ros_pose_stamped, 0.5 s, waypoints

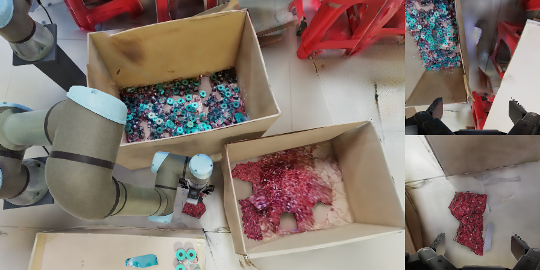R 545 -353 165, -12 -21 -97, -93 36 4, 88. L 377 318 825, 49 -2 -87, 3 100 0, 88. Camera 571 -405 1304, 3 25 -97, 99 -12 0
right_pose: {position: {x: 0.5446, y: -0.3534, z: 0.1648}, orientation: {x: 0.562, y: -0.818, z: 0.053, w: 0.111}}
right_gripper: {position: 0.0876}
left_pose: {position: {x: 0.3768, y: 0.3183, z: 0.8251}, orientation: {x: 0.013, y: 0.968, z: -0.005, w: 0.251}}
left_gripper: {position: 0.0876}

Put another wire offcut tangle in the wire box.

right_pose: {position: {x: 0.5550, y: -0.3641, z: 0.0662}, orientation: {x: 0.561, y: -0.820, z: 0.067, w: 0.098}}
